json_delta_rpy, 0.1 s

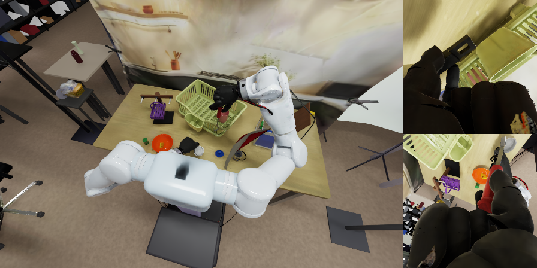R 338 -59 470, -29 9 -95, -26 -97 -1, 15, tips 19 -127 205, 12 -160 188, -4 -126 111, 10 -126 101, 20 -115 89. L 304 76 105, 26 -25 -93, 87 -35 34, 15, tips 16 142 194, 19 162 183, -1 135 104, 16 126 89, 28 121 85. Camera -138 -92 1042, 50 12 -86, 24 -97 0

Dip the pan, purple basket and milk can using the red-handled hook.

{"right": {"position": {"x": -0.5, "y": 0.0, "z": 0.7}, "rotation": {"roll": 0.2, "pitch": 0.1, "yaw": 0.0}, "grip": 0.00}, "left": {"position": {"x": 0.3, "y": -1.6, "z": 4.8}, "rotation": {"roll": 1.2, "pitch": -1.5, "yaw": -3.5}, "grip": 0.00}}
